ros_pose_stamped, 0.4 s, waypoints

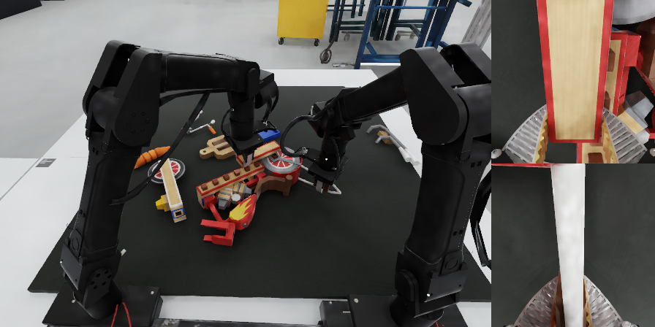R 327 -186 37, 8 0 -100, 81 -59 6, 13. L 348 36 113, 11 2 -99, -82 -56 -10, 31. Camera -195 -3 566, 75 4 -66, 4 -100 -1
right_pose: {position: {x: 0.3267, y: -0.1856, z: 0.0368}, orientation: {x: 0.890, y: 0.454, z: 0.034, w: 0.016}}
right_gripper: {position: 0.0126}
left_pose: {position: {x: 0.3477, y: 0.0355, z: 0.1133}, orientation: {x: -0.882, y: 0.468, z: -0.043, w: 0.033}}
left_gripper: {position: 0.0308}

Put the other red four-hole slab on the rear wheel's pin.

right_pose: {position: {x: 0.3268, y: -0.1856, z: 0.0368}, orientation: {x: 0.890, y: 0.454, z: 0.035, w: 0.015}}
right_gripper: {position: 0.0000}
left_pose: {position: {x: 0.3391, y: 0.0308, z: 0.1126}, orientation: {x: -0.885, y: 0.463, z: -0.039, w: 0.035}}
left_gripper: {position: 0.0000}
